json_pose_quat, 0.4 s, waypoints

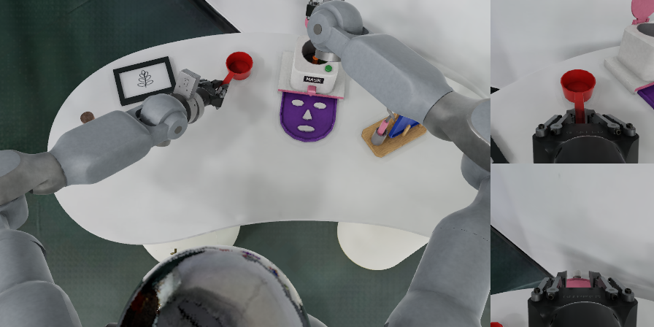R 803 -177 211, 74 -7 -67, -10 -100 0, 36. L 687 60 39, 69 -38 -62, -48 -88 0, 16. Camera 2 -20 1143, 39 2 -92, 4 -100 0
{"right": {"position": [0.803, -0.177, 0.211], "rotation": [0.021, 0.912, -0.045, 0.407], "gripper": 0.036}, "left": {"position": [0.687, 0.060, 0.039], "rotation": [0.110, 0.872, -0.221, 0.423], "gripper": 0.016}}

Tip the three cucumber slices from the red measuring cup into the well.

{"right": {"position": [0.803, -0.177, 0.210], "rotation": [0.026, 0.913, -0.047, 0.405]}, "left": {"position": [0.688, 0.060, 0.032], "rotation": [0.109, 0.871, -0.221, 0.424], "gripper": 0.035}}
